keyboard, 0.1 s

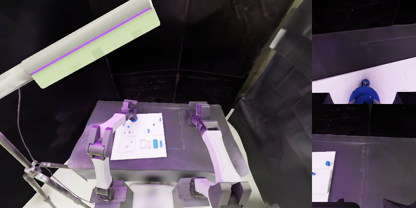R 231 657 445, -2 66 75, 100 1 2, 74. L -178 815 598, 12 70 70, 99 0 -16, 30. Camera 882, 1 74 68, 100 -1 0

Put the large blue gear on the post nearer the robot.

L> f1 x7
